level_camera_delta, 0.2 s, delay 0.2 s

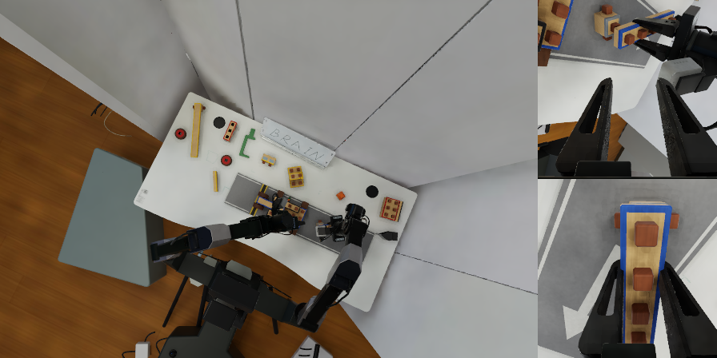R 272 1359 -73, -25 97 -2, -10 0 100, 31. L 124 1246 -51, 73 69 0, 68 -72 15, 40. Camera 1430, 0 99 11, 100 0 0

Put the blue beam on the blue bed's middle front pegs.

R500500500500500500469 L502498496527521500499
